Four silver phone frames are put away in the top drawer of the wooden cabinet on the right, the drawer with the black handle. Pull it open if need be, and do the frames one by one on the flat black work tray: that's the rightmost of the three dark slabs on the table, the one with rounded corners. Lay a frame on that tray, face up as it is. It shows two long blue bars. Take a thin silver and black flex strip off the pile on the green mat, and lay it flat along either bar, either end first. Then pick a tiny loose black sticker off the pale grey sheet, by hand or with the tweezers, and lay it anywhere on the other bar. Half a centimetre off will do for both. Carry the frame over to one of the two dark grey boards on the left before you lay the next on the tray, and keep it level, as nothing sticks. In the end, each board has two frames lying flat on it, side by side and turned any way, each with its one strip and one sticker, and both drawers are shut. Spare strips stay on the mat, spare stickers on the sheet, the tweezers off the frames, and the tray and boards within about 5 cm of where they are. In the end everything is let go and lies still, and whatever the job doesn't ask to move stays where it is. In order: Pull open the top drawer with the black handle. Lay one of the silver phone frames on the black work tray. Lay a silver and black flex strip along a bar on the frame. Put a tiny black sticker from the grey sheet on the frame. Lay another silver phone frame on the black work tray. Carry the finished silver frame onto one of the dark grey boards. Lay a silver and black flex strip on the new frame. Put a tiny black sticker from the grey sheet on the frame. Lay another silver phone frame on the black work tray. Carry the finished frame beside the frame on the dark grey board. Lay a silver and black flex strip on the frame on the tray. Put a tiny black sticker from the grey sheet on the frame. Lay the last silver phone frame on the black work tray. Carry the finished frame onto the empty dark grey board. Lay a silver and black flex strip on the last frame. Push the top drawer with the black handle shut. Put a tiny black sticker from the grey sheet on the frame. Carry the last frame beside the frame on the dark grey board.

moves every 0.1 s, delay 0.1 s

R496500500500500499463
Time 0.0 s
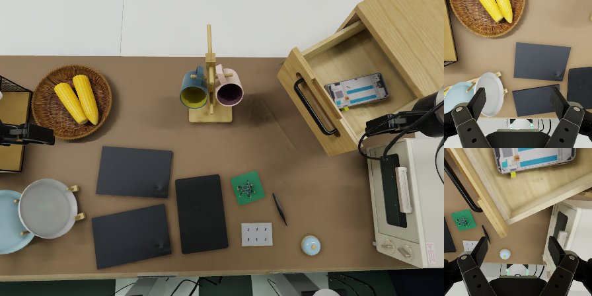C581 R595631280502600502600498507087e603587163 L404634274499600503600501502088e412588156

R491499501501499498463
R479498501502497494464
R470498502503496491480
R458496504505493483500
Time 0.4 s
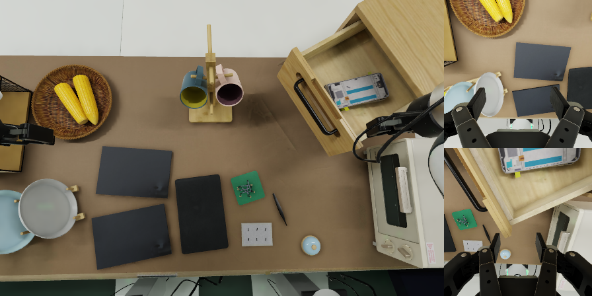C581 R592631280504600502599496510053e602587163 L404634274499600503600501502088e412588156

R450495506507491478500
R444494509510488472500
R440493511511486468500
R441496515512485466500
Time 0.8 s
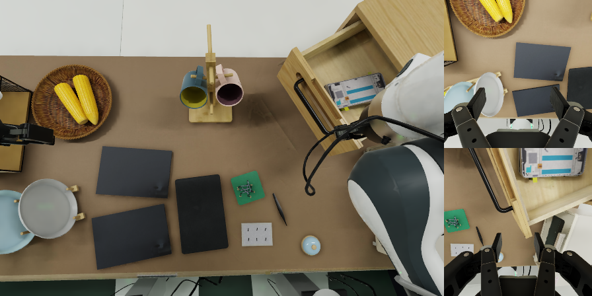C581 R576630280526596509594473520051e597588163 L404634274499600503600501502088e412588156

R442499518512484466500
R454513526511485467500
R466525532510487468500
R486539540508489472500
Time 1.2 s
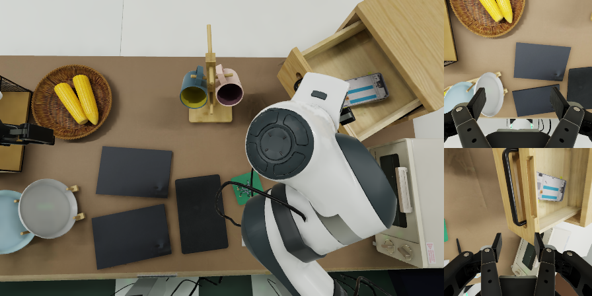C581 R558631284553580528574440530051e587591166 L404634274499600503600501502088e412588156

R501549545507490475500
R516548543506493484500
R525542537504496491500
R527528527503498497500
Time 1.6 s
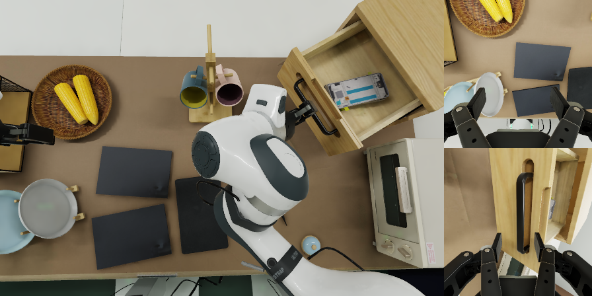C581 R556646295568563538555423532051e582596174 L404634274499600503600501502088e412588156

R526517520503499499500
R521509514503499500500
R516507510503498500500
R510504507502498500500
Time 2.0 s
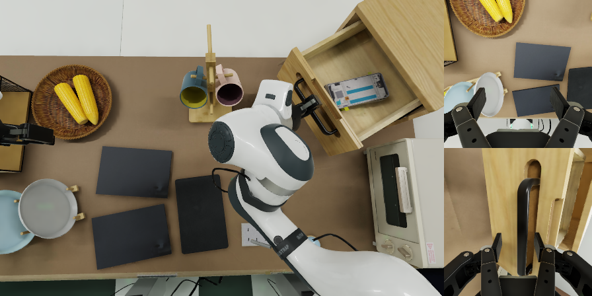C581 R563654301568562538554422532051e582597177 L404634274499600503600501502088e412588156

R506501504502498499500
R504499502502498499500
R503498502503498499500
R503498502503498499500
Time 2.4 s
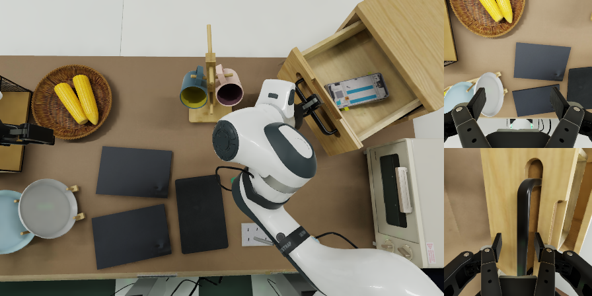C581 R564655302568562538553422532051e583597177 L404634274499600503600501502088e412588156

R503498502
R503497501
R504497499
R503497499
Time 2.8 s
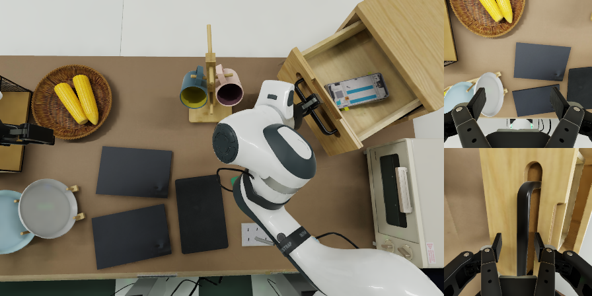C581 R564655302568561540552421531051e583597176 L404634274499600503600501502088e412588156

R502498499
hold
hold
hold
